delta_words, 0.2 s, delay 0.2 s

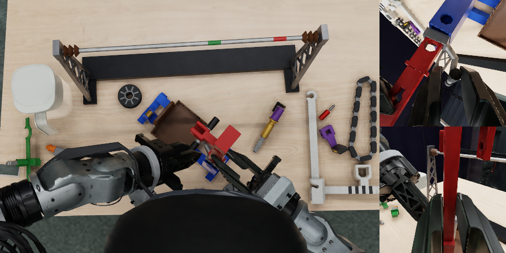R 46 634 75, -76 -10 64, 64 1 77, 11. L 2 688 87, 68 66 31, -70 47 54, 17. Camera 821, 0 98 18, 100 0 0

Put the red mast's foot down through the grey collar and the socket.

R left 3 down 1 near 4 ccw 1 close 11 L right 1 tipaway 0 close 1
